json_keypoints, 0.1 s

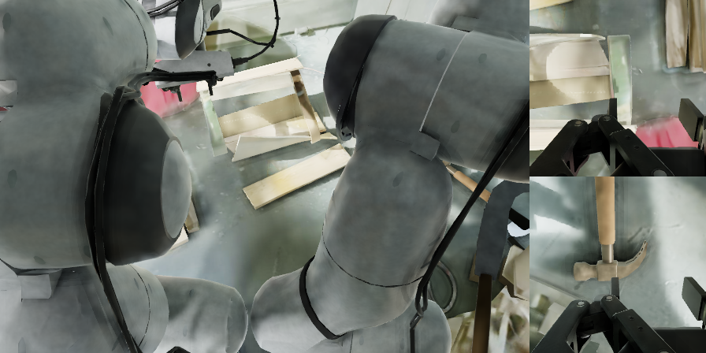R 440 -415 115, -9 -9 -99, -64 77 -1, 61. L 479 148 255, 7 2 -100, -27 96 0, 60. Camera -124 -39 930, 51 4 -86, 4 -100 -2
{"right": {"points": [451.5, -404.8, 234.4, 466.4, -446.3, 115.7, 414.5, -384.3, 115.0]}, "left": {"points": [471.1, 146.2, 374.5, 468.4, 186.8, 254.7, 490.0, 110.0, 254.8]}}

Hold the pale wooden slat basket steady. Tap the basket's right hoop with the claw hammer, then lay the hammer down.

{"right": {"points": [470.6, -418.8, 229.1, 484.6, -459.7, 110.2, 433.1, -398.1, 110.0]}, "left": {"points": [489.1, 139.5, 369.7, 479.6, 178.0, 249.6, 504.1, 101.4, 250.0]}}
